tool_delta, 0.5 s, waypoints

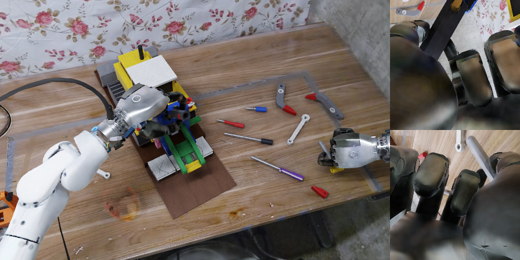R 388 839 485, -16 93 33, 98 12 14, 10, tips 54 -144 238, 54 -164 238, 48 -134 149, 70 -130 139, 78 -143 115. L -34 646 483, 63 71 33, 14 -52 84, 19, tips -23 142 236, -24 170 237, -7 147 143, 14 148 139, 24 161 123. Camera 893, 0 83 56, 100 0 0

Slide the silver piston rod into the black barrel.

R501310452506505491490t500500500 L500500500500500500481t500500500i500500500
